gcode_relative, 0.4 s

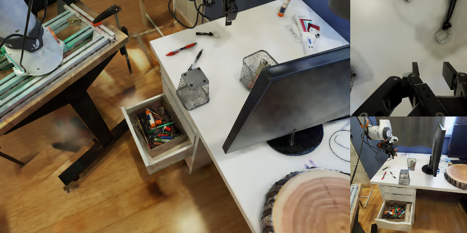R 367 547 129, 7 13 -99, -74 67 4, 40. Camera 680 -92 681, -30 35 -89, 75 67 1

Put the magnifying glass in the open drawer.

G91 G1 X-40.3 Y13.4 Z-10.5 A-3.2 B2.2 C-4.7 S39.3
